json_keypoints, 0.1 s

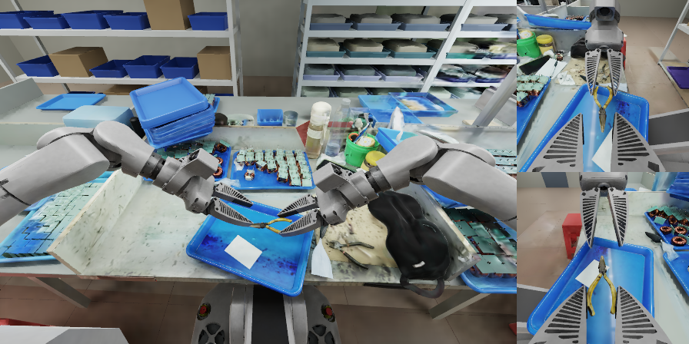R 228 -40 103, 1 75 -66, 100 -2 -1, 50. L 237 61 136, 2 -77 -64, -100 -2 0, 53. Base. Camera -109 27 580, 75 1 -66, 1 -100 0
{"right": {"points": [227.2, -129.5, 182.5, 193.4, -39.1, 103.2, 263.0, -40.4, 102.6]}, "left": {"points": [235.3, 152.9, 212.9, 200.9, 60.0, 136.0, 273.7, 61.7, 135.9]}, "base": [0.0, 0.0, 0.000]}

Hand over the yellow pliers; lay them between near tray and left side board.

{"right": {"points": [228.9, -127.4, 182.9, 213.7, -37.7, 103.3, 242.8, -37.7, 103.1]}, "left": {"points": [232.4, 153.0, 213.3, 196.3, 60.4, 136.6, 270.2, 61.0, 136.7]}, "base": [-0.2, 0.2, -0.001]}
